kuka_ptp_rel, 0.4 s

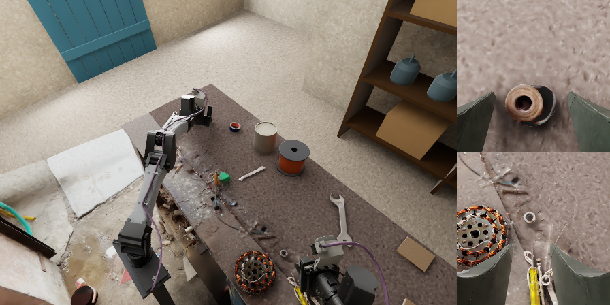R joints 25 82 48 5 -33 -17, 326 -66 139, 44 80 -41, 88 -48 0, 41. L joints 40 163 141 -1 11 5, 582 752 19, 82 42 -39, 46 -89 0, 80. Camera -4 -133 845, 45 53 -72, 76 -65 0

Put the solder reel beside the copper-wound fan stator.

R: GRIP(42.1)
L: PTP_REL {A1 -0.01, A2 0.01, A3 0.09, A4 -0.09, A5 -0.01, A6 -0.01}
L: GRIP(80.4)
